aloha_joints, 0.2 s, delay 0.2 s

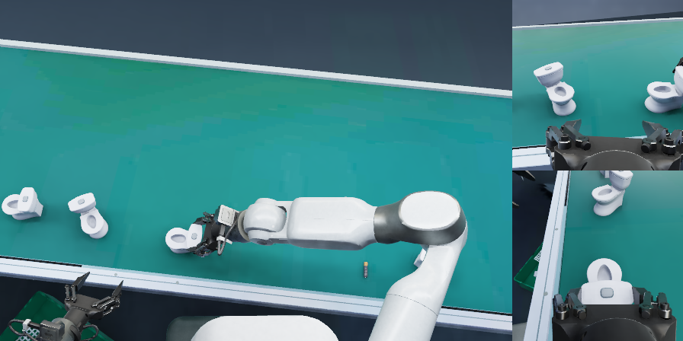R joints 30 60 -90 105 82 -22 -3, 411 125 85, 10 63 -77, 99 -16 0, 70. L joints 116 -70 -71 -137 -23 34 31, 294 330 130, 78 -21 -59, -25 -97 0, 89. Camera 62 -19 1262, 42 -3 -91, -2 -100 2
[2.031, -1.222, -1.238, -2.384, -0.400, 0.592, 0.533, 1.00, 0.530, 1.049, -1.564, 1.826, 1.428, -0.390, -0.054, 0.78]

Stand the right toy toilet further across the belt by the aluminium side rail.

[2.031, -1.222, -1.238, -2.384, -0.400, 0.592, 0.533, 1.00, 0.620, 1.040, -1.568, 1.866, 1.492, -0.405, -0.063, 0.32]
